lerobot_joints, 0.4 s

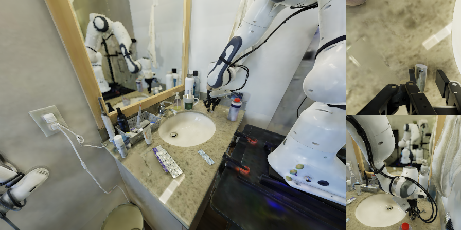R joints -36 28 2 -128 -15 155 18, 440 -304 23, -6 -7 -100, 64 77 -9, 34. Camera 181 502 440, 54 -68 -51, -79 -62 0
{"j1.pos": -36.3, "j2.pos": 27.9, "j3.pos": 2.1, "j4.pos": -128.3, "j5.pos": -15.3, "j6.pos": 155.3, "j7.pos": 18.3, "grip.pos": 39}

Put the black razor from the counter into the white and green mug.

{"j1.pos": -34.5, "j2.pos": 29.1, "j3.pos": 0.0, "j4.pos": -128.3, "j5.pos": -17.4, "j6.pos": 158.2, "j7.pos": 20.0, "grip.pos": 40}
